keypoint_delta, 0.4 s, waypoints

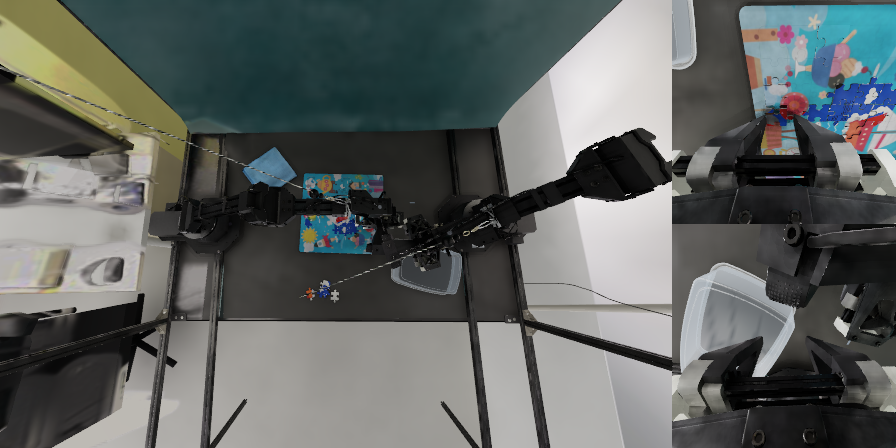R 227 702 73, 1 100 2, -28 -1 96, 51. L 123 784 159, 1 100 1, -100 1 4, 33. Camera 807, -2 98 20, 100 2 0

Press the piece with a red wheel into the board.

R500500500501500496499500504 L492497495508501500492501500
